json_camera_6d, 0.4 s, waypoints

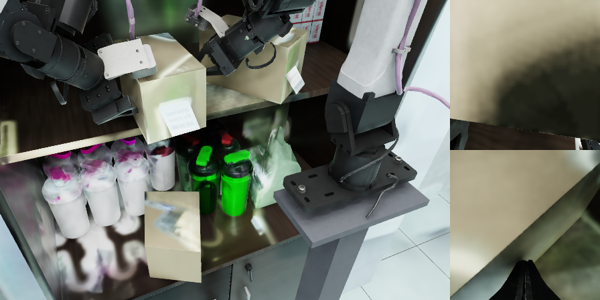R -55 -153 697, -77 40 49, 25 -52 82, 0. L -179 -110 643, 32 11 94, 34 92 -22, 85. Camera 830, 3 -79 -61
{"right": {"position": [-0.055, -0.153, 0.697], "rotation": [-0.581, -0.757, -0.298, 0.252, -0.516, 0.819], "gripper": 0.000}, "left": {"position": [-0.179, -0.110, 0.643], "rotation": [0.885, -0.388, -0.259, 0.336, 0.915, -0.224], "gripper": 0.085}}

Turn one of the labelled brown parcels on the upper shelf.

{"right": {"position": [-0.061, -0.151, 0.678], "rotation": [-0.556, -0.766, -0.323, 0.182, -0.491, 0.852], "gripper": 0.000}, "left": {"position": [-0.166, -0.131, 0.625], "rotation": [0.841, -0.394, -0.370, 0.346, 0.919, -0.191], "gripper": 0.084}}
